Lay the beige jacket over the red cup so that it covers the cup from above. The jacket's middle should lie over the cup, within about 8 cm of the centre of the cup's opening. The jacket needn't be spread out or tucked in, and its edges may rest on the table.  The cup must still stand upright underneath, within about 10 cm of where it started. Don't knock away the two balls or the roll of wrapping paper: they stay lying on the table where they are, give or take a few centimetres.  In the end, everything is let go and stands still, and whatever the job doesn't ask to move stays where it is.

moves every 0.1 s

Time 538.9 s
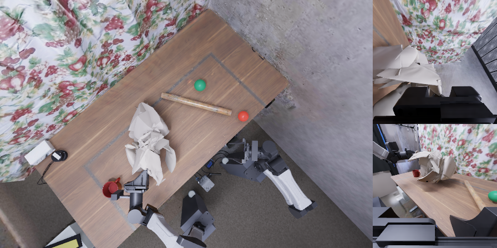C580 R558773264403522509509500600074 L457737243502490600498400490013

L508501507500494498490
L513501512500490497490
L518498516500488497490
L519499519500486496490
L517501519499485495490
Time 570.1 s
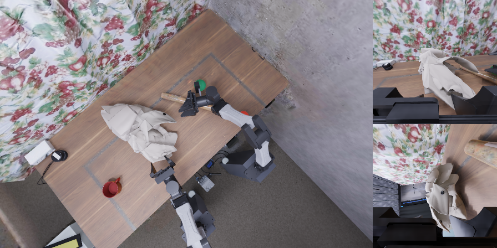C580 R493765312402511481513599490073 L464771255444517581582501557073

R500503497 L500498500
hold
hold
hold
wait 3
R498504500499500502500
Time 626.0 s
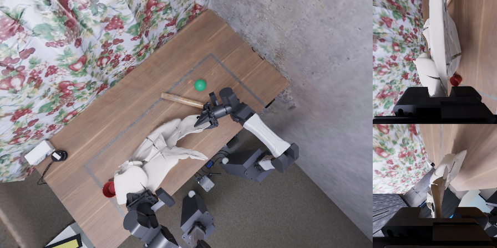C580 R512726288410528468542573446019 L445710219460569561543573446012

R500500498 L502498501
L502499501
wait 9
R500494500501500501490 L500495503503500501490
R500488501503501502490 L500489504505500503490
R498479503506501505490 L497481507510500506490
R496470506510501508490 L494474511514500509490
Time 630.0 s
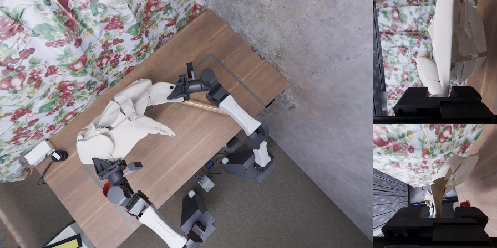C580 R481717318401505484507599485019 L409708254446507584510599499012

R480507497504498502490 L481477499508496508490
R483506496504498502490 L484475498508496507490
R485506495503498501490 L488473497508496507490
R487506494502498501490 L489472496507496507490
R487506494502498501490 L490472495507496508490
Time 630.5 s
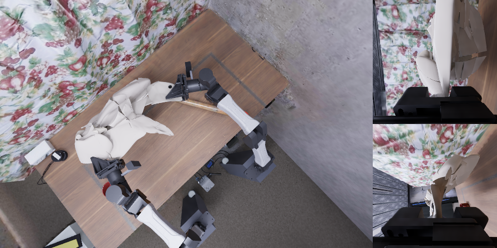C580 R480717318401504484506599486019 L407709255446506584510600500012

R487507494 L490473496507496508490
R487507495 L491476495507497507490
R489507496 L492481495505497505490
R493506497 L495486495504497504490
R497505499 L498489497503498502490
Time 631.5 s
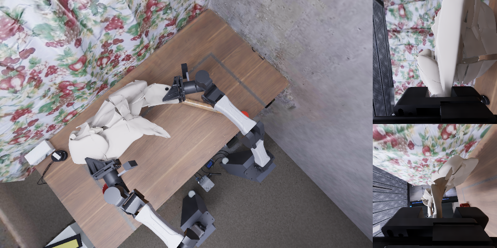C580 R476717316402503482505599488019 L404703254444498583504600505012

R501504503 L501497499
R501504502 L501498499
R501504502 L501497499
R501503502 L501497499
R500503502 L501497499
R500503502 L501497499
R500503502 L500498499
R501502502 L500498499
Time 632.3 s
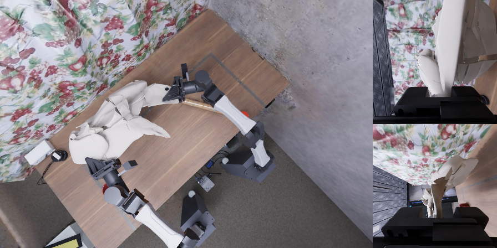C580 R476718316402503482505599489019 L404703254444498583504600505012

R501502502 L500498499
R501501502 L500498499
R501501502 L500498499
R501501501 L501498499
R501501502 L500498499
R500501501 L500498499
R500502501 L500498499
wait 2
R497502498 L497499496
R493502494 L493499492
R486502486 L487500484
R480503479 L481500477500499501490
R473504471500500500490 L474502468
R469505468 L471503464
R467507466 L470504462500499500490
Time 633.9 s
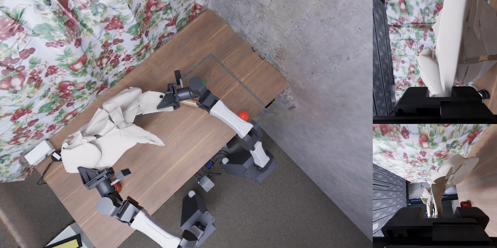C580 R470718307402503479506599489019 L398703245443498582504600506012

R466508466 L470505462
R472508476500504500490 L476507472
R473509478499504500490 L476511473500499500490
R472511478499505500490 L475515472
R475510482499505500490 L477516476
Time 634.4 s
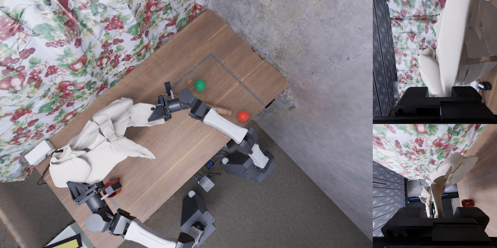C580 R460719292403503475506599490019 L388702230442496581503600507012

R473511477499505499490 L476517470
R472512474499505499490 L476517467499499499490
R476511479499505499490 L479515471
R474512476499505500490 L478516468
R473513474499505500490 L478517466500499499490
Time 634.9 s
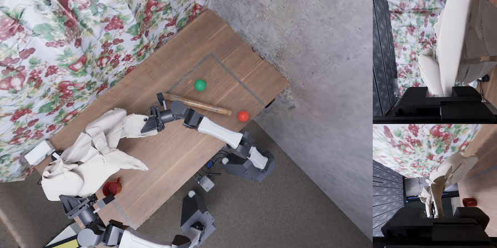C580 R452722280403504474506599490019 L381705218441496581503600507012

R476511479499505500490 L480516471
R476512475499505499490 L480516468
R475513473499505499490 L480517465500499498490
R478511478499505499490 L483516470
R477512475499505500490 L482516466
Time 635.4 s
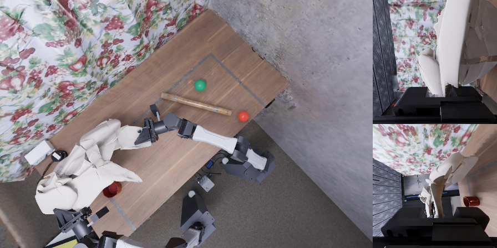C580 R446726268404504473507599491019 L375709205440497580504600507012

R476512473499505500490 L483515464500499499490
R479509478499505500490 L485513469
R479510478498505499490 L486513468
R481510480498505499490 L487513471500499500490
R482509482498506499490 L488513474
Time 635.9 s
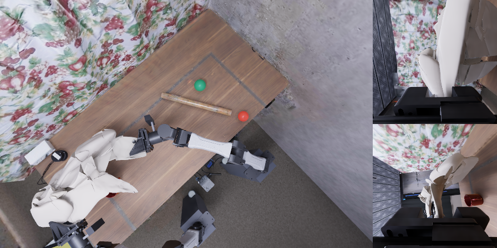C580 R440729257404504471506599491019 L370711192439496579503600507012

R483510485498506499490 L489513476
R485509488498506499490 L491512479
R486508491498506499490 L492512483
R488507494498506499490 L493511486
R488506496498506499490 L494510488
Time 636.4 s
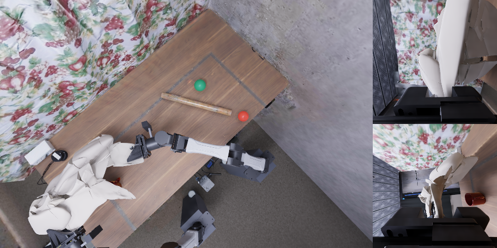C580 R437730251404504471506599492019 L368713186439495579502600507012

R489506497498506499490 L494511489
R489507497498506498490 L494512488
R489508496498506498490 L494513488500499497490
R489508497498506498490 L494513489500499497490
R490508499498506498490 L495513492500499497490
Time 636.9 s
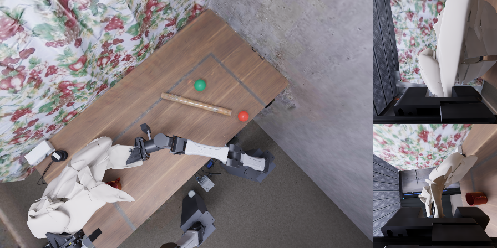C580 R436731248404503471506600492019 L368713183438495579501600507012

R491508501498506498490 L495512494500500497490
R491507503498506498490 L495512496500500497490
R491507503498506498490 L495512496500500496490
R491507503498506498490 L496512496500499496490
R492507503498506498490 L496512496500499496490
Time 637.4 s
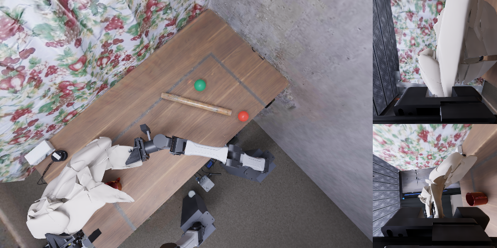C580 R436731247404503471506599492019 L367713182439494579500600507012

R493507503498506498490 L496513496500499496490
R494506505498505498490 L497512497500500496490
R496504506499504498490 L498510499500500497490
R497503507499503499490 L500507500
R498502507500503499490 L501504500
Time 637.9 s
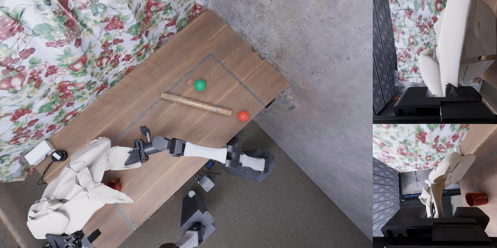C580 R434732247404504473507599490019 L366715181438496578502600508012

R498501507 L501503500
R499501507 L501503500
R499501506 L501502500
R499501506
R499501505
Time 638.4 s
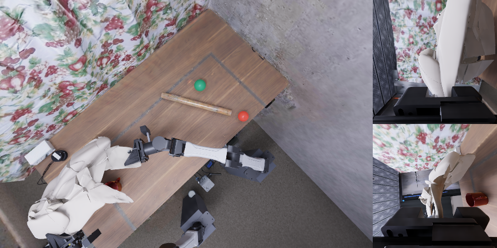C580 R434732247404504474507599490019 L366716181438496578503600508012

R499501505
R499502505
R499502504
R499502504
R500502504
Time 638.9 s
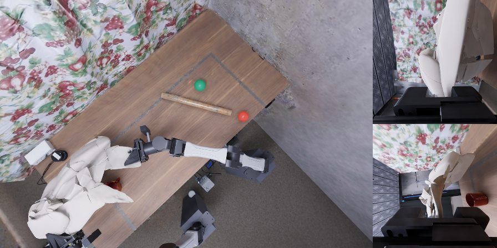C580 R434732247403504474507599490019 L366716181438496578504600508012

R500502504
R500502503
R500502503
R500501503
R500501503
R500501503
R500501503
R500501502
R500501502
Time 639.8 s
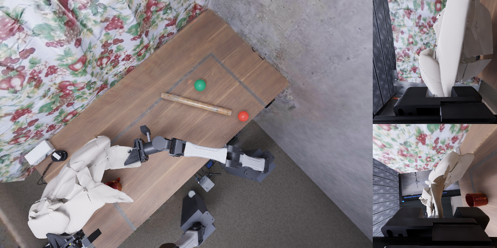C580 R434732247403504475507599490019 L366717181438497578504600507012

R500501502
R500501502
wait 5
R501505500 L501503499
R501509498 L501507498
R503515496 L503514496
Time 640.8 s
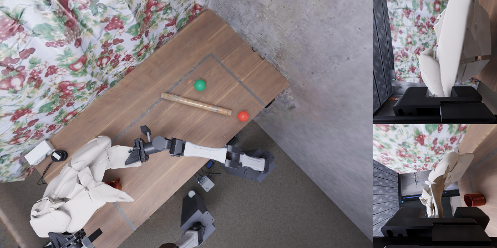C580 R434736247403506475508599490019 L366720182438498579507599507012

R505514494 L504513494
R507512491500500500490 L506513490499499503490
R510507488 L508510487499499505490
R512501485501499502490 L509507484498498506490
R512499482502499503490 L510504482498498507490
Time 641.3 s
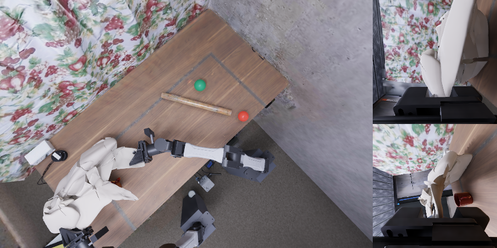C580 R436749246404510475513599489019 L369735180440503580513599507012

R511501482502499503490 L510505482498498507490
R511505481502499502490 L510508482497498506490
R510509481 L509514482497498504490
R510511481502499500490 L509519481496498503490
R510511481 L509522482496498501490
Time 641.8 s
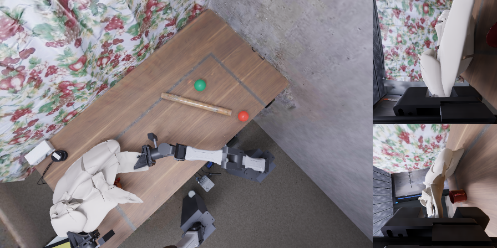C580 R439758241404511474514599491019 L373743174439504579511599504012

R510511482503499499490 L509524482496498500490
R510510482503499500490 L509525483497498499490
R510508483503499500490 L510527483497498499490
R508502486504499503490 L509528482497498498490
R506495488504500505490 L508529480496497497490
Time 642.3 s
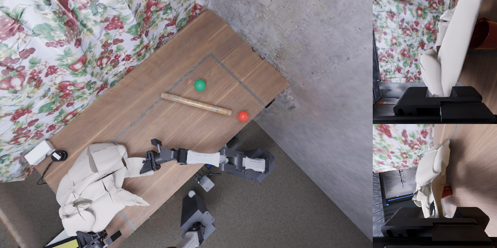C580 R444773235407521471524597493019 L378754172442507581512599500012

R504489490505500508490 L506530477496495497490
R503488491505501509490 L505533475496494496490
R502488492504501509490 L504536475497493494490
R501488492504501509490 L503537475497493494490
R500489493504501509490 L502539475497492493490
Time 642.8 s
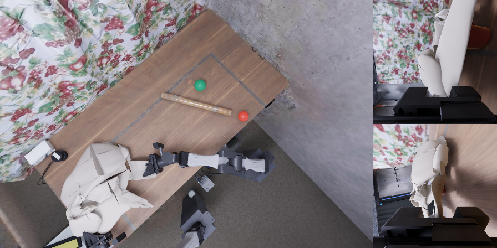C580 R446779231407524471526596497019 L382761168442510581512599496012

R500491493504500509490 L502543475497492492490
R499494493504500508490 L502546476498492491490
R499497493503500507490 L501549477498493490490
R499502492503500506490 L501552477498493489490
R499506491503500505490 L501555478498493488490
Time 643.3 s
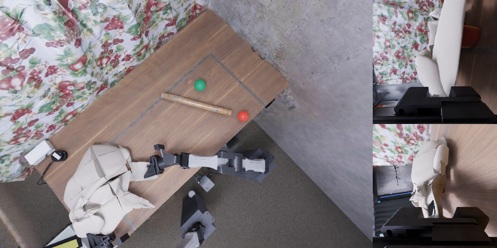C580 R447782230407523472524597502019 L384766165442512580511599493011

R499509492504500505490 L502559479499492486490
R499511492504500504490 L502562479499492485490
R499512492503500503490 L502562480499491485490
R499512493503500503490 L501561479499491485490
R499509494502500502490 L500557479499490486490
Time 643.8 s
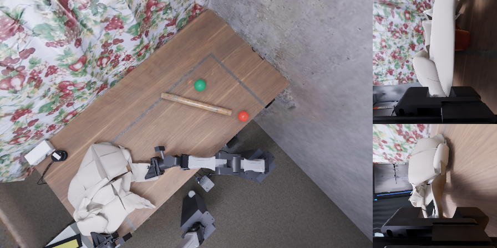C580 R447786228407524472523597506019 L385772165443514581514599492011

R499508495 L499554479499490487490
R499508495502500502490 L499553479499490487490
R499510495 L499553478499490487490
R499509495 L499553478499490486490
R499510495 L500554479499489486490
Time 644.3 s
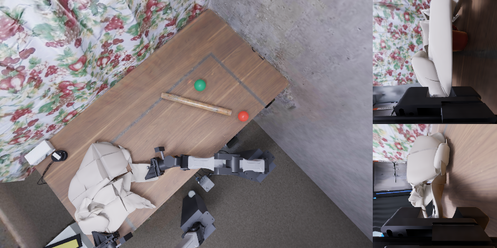C580 R447788227407523473521597508019 L386775165444514582513599492011

R499511495501501500490 L500556478499489485490
R500511495 L500557478499489485490
R500509496 L499556478499489485490
R500509496 L499554477499488485490
R500508496 L499553478499488484490
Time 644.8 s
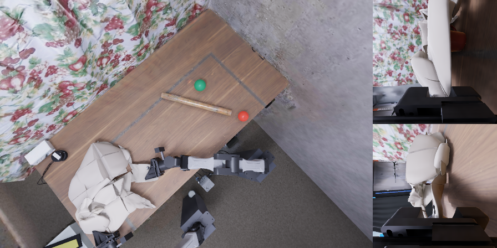C580 R447789227406523473521597509019 L386776165444513582513599492011

R500508496 L499553477499488484490
R500508497 L499553477499488484490
R500507497 L499550478499488485490
R501506499 L499541481499489486490
R501505500 L498530484498490489490
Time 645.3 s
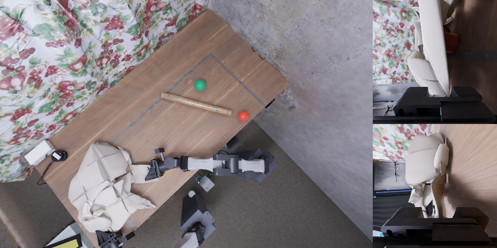C580 R447790226406521473519598510019 L387784164444516581519598493012

R501505501 L496521486498490491490
R501505501 L495519486497491492490
R501505501 L495517486497491493490
R501505501 L495514487497491494490
R501505501 L494511487497492496490
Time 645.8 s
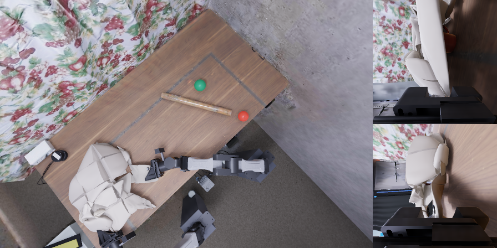C580 R447790226406521473519598510019 L387787163443519580523597493012

R501505501 L494509488498492497490
R501505502 L495506491498494498490
R501505503 L496500494499496500490
R501505502 L496497494499496501490
R501505501 L496496494499497501490
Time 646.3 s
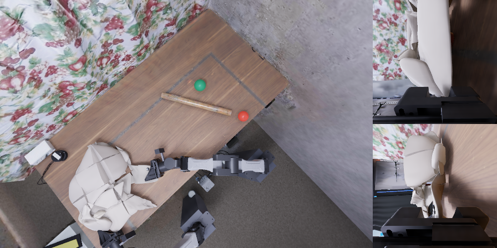C580 R447789225406521473519598510019 L387790162441522578526596493011

R501505500 L496496495499497501490
R501505500 L497497495
R501505500 L497497496
R501505500 L497497496
R501505500 L498498496
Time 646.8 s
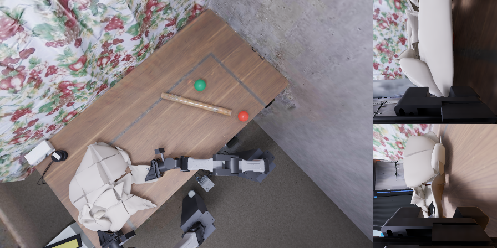C580 R447789225406521473519598509019 L387789161441522578526596493011

R501505500 L498498496
R501505500 L498499496
R501504500 L498499497
R501504500 L498499497
R501504500 L498499497
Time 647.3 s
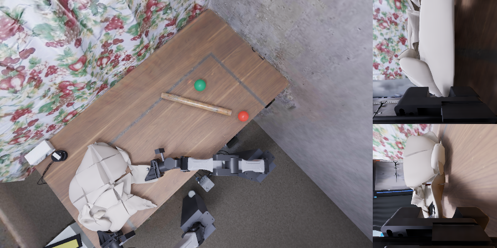C580 R447790225406521473519598509019 L387789161440521577526596493011

R501504500 L498499497
R501504500 L498499497
R501504500 L498499497
R501504500 L498499497
R501503500 L498499497
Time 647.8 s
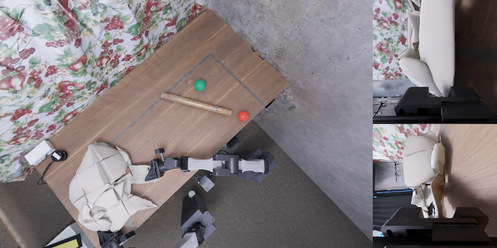C580 R447790225406521473519598509019 L387789161440521577526596493011

R501503500 L498499497
R501503500 L498500497
R501503500 L498500497
R501503500 L498500497
R501502500 L499500497
R501502500 L499500497
L499500497
L499501498
L499501498
L499501498
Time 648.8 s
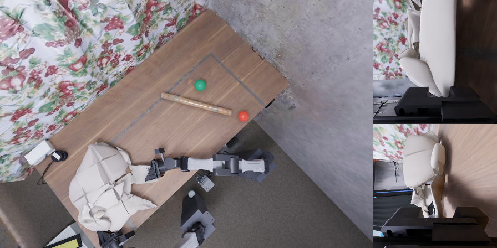C580 R447790225406522473520598509019 L386789161440521577526596493011

R500501500500500500540 L499501498499499499540
R500501500500500500540 L499501498499499499540
R500501500500500500539 L500500499500500500540
R493475499501499510517 L504489523504511505523
R493479500502500509500 L505483539506518507500
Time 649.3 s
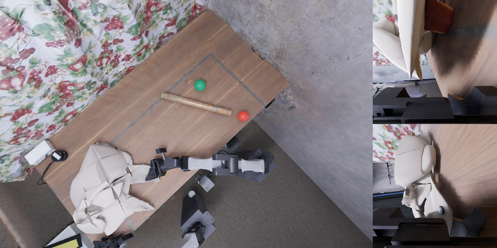C580 R449796226408529473528596507059 L384794149428531563534594493058

R493480500502500509500 L506482542506519508500
R493480500502500508500 L507483535506518507500
R493480500502500508500 L508484525506515506500
R493480500502500508500 L508488518506513505500
R502481503502500508500 L513491509504509505500
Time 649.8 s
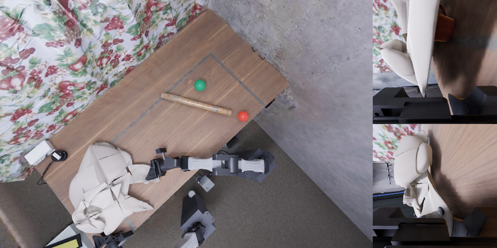C580 R449796226408529473528596507059 L384792156432528568530595492059

R511481506502500508500 L519495500503506505500
R522482508502500508500 L525500492502502504500
R529484511502500507500 L528499484501500505500
R531485513502499507500 L529489480501497507500
R531486513502498506500 L529481480500496510500
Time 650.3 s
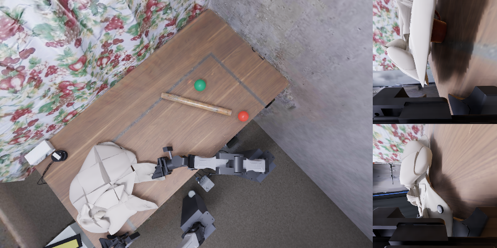C580 R457795228407527474526596507061 L392795151430525567528596493059

R534483515502498506500 L532476481500494510500
R538481515502498505500 L533473482500493511500
R537475514503498506500 L528471484500493511500
R531470511503497507500 L521473487500494510500
R523466508503497509500 L515477490501496508500
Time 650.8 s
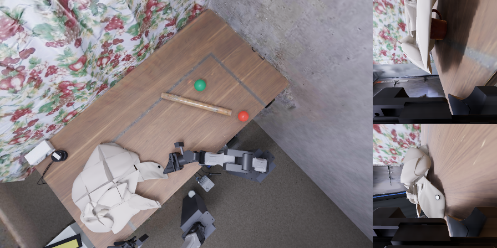C580 R474796235408531475530595507059 L404789143420519557519598495059

R516463505502497510500 L513481493501497506500
R511460504502497511500 L510486497501499504500
R507458503502497512500 L506489500
R504457503502498513500 L504492502
R501455503502498514500 L504494502502502501500
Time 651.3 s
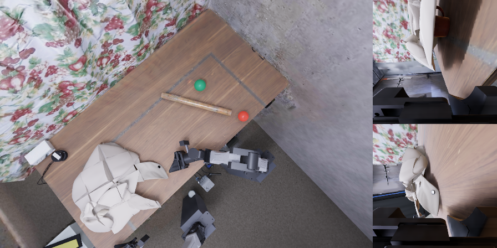C580 R482796237410535474534594507060 L405787141417516554515599495059

R499454503502498515500 L504495503502503500500
R498452503502498516500 L505495503502503500500
R498451503502498516500 L505496503502503500500
R496451503502499516500 L504499504502503499500
R493451502502499517500 L503502504502502499500
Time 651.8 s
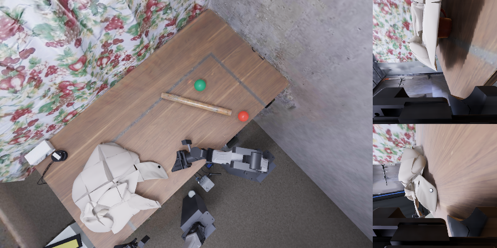C580 R485796238411536474536593507060 L406785141417514555514599496059

R490450501502499518500 L502503503
R489450501502499518500 L501502502
R489450501502499518500
R489450501502499518500
R488451501502499518500
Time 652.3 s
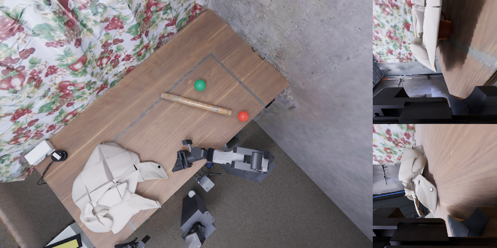C580 R486795238411536473535593507060 L407785142418514556515599497059

R487453501502499518500
R488459502502499516500
R488467502502500514500
R489474502502500512500
R491480502502500510500
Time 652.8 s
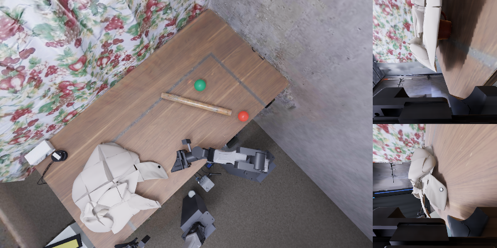C580 R484788238408528473526596509060 L407785142418514556515599497059

R493484501501500507500
R496491501501500505500
R498496500
hold
R500502500
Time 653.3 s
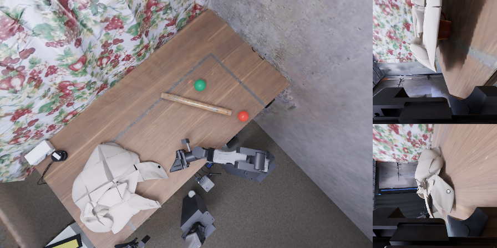C580 R482784238406522473520597510060 L407785142418514556515599497059

R501503500
R501504500
R501503500
R501503500
R501503500
R501503500
R501503500
R507502491499503499500
R512500483498505500500
R520499472498508502506
R522494464497510504506
R518489469497511506500
